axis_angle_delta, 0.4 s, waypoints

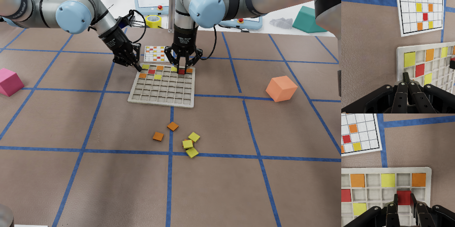R 658 -35 29, 0 0 -100, -8 -100 0, 25. L 670 129 20, -4 -54 -84, -7 -83 55, 0. Camera 14 7 500, 67 -1 -75, 3 -100 3

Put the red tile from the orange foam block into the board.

right position: 0.0 -0.1 -0.7; rotation: -0.87 0.47 -0.16 0.1; gripper: 0.0
left position: -0.1 0.1 -0.2; rotation: 0.41 0.91 -0.01 0.3; gripper: 0.0
